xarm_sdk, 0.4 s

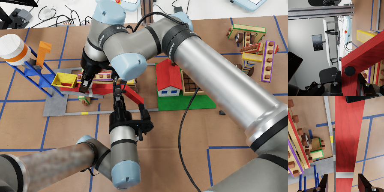R 506 230 234, -19 49 -85, -97 5 24, 47. L 491 106 224, 96 16 -24, -25 5 -97, 24. Camera 192 -19 828, 41 5 -91, 0 -100 -5
right.set_servo_cartesian([505.5, 230.0, 233.5, 164.0, 27.5, -100.7])
right.set_gripper_position(456)
left.set_servo_cartesian([491.1, 105.9, 224.3, -104.1, 4.8, -81.8])
left.set_gripper_position(233)

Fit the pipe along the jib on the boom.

right.set_servo_cartesian([504.4, 231.2, 229.2, 163.8, 27.5, -100.7])
right.set_gripper_position(417)
left.set_gripper_position(0)
